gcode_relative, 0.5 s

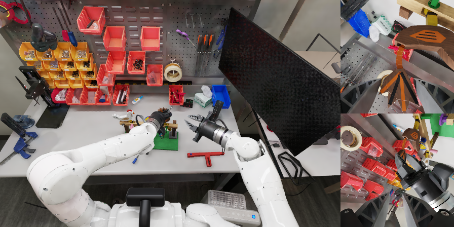R 403 -158 405, 67 70 -27, -72 50 -48, 18. L 527 -45 305, 86 -28 -43, 2 85 -53, 44. Camera -81 -61 1046, 62 -2 -78, 0 -100 3

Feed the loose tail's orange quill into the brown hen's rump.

T1 G91 G1 X0.0 Y0.0 Z0.0 A0.0 B0.0 C0.0 S19.2
T2 G91 G1 X-0.3 Y-8.1 Z-5.7 A8.7 B-0.7 C0.2 S0.0
